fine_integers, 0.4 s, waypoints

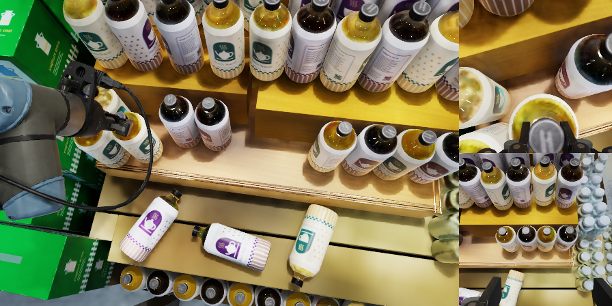R 380 -365 703, 48 1 -88, 0 -100 -2, 88. L 519 278 321, 36 -10 -93, -26 -97 0, 32. Camera 271 -47 953, 31 11 -95, 15 -99 -6
37953,-36483,70317,-30300,132,-7742,8757,51867,27790,32145,30094,-3908,5843,3158

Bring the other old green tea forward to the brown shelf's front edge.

37954,-36483,70319,-30300,131,-7742,8760,49546,27775,31291,30090,-3902,5835,3
